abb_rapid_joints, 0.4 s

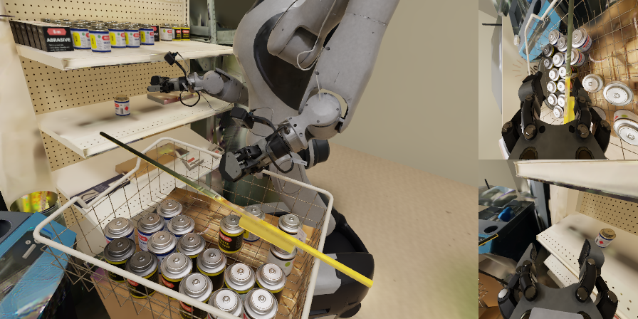R joints 89 78 -126 -128 -104 34 35, 438 -97 -108, 99 2 -10, 2 -100 2, 86. L joints 58 43 15 -135 52 32 29, 185 469 -171, 81 -1 -59, -46 -64 -62, 54. Camera 263 1015 156, -16 -87 -46, -99 14 7
T_ROB_R: MoveAbsJ [89.1,78.2,-125.9,-127.9,-104.3,33.7,34.6], vmax, fine, tool0;
T_ROB_R: g_MoveTo 85.6;
T_ROB_L: MoveAbsJ [58.4,42.7,14.6,-134.7,52.4,31.7,29.2], vmax, fine, tool0;
T_ROB_L: g_MoveTo 53.7;

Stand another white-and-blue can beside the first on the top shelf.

T_ROB_R: MoveAbsJ [85.5,73.0,-119.7,-121.6,-92.8,32.2,21.3], vmax, fine, tool0;
T_ROB_R: g_MoveTo 88.6;
T_ROB_L: g_MoveTo 54.4;
